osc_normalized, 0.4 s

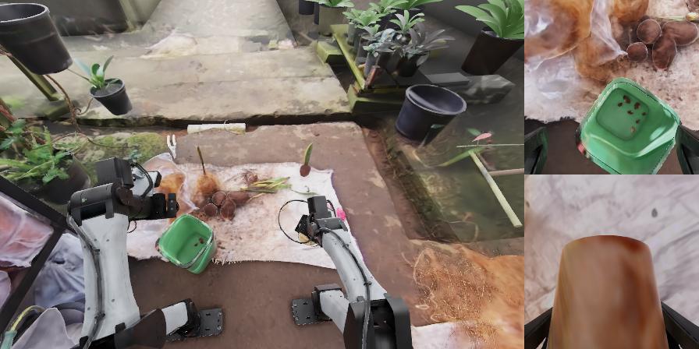R 244 -221 83, 38 -1 -93, -56 -80 -22, 67. L 271 260 302, 46 -2 -89, -1 -100 1, 98. Camera -68 -32 842, 63 -4 -78, -9 -100 -3

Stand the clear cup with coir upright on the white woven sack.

[0.044, 0.098, 0.096, 0.404, 0.303, -0.312, -0.29, 0.000, 0.000, 0.000, 0.000, 0.000, 0.000, -1.00]
